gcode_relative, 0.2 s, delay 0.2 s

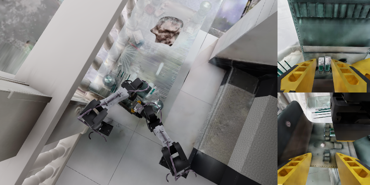R 245 130 15, 12 81 -58, 99 -14 0, 53. L 300 196 16, -4 -3 -100, -16 -99 4, 31. Camera 226 88 1043, 12 6 -99, 46 -89 0

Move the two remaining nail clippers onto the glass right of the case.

T1 G91 G1 X0.0 Y0.0 Z0.0 A0.0 B0.0 C0.0 S52.0
T2 G91 G1 X0.0 Y0.0 Z0.0 A-0.3 B0.1 C0.0 S23.4
